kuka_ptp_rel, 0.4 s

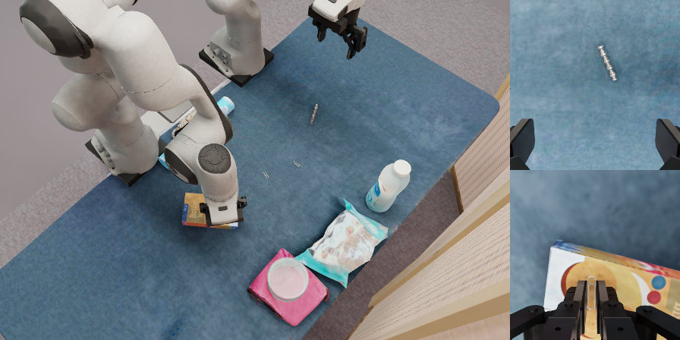R joints 7 4 -2 -164 1 169 -2, 348 -219 50, 0 0 -100, -63 -77 0, 7. L joints 0 -41 -1 -153 -1 113 45, 335 242 327, 2 0 -100, -100 2 -2, 85. Camera 699 -484 1163, -30 34 -89, 75 66 0

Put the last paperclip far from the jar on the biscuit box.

R: PTP_REL {A1 0.15, A2 -0.59, A3 0.04, A4 -0.14, A5 -0.15, A6 -0.45, A7 0.32}
R: GRIP(21.1)
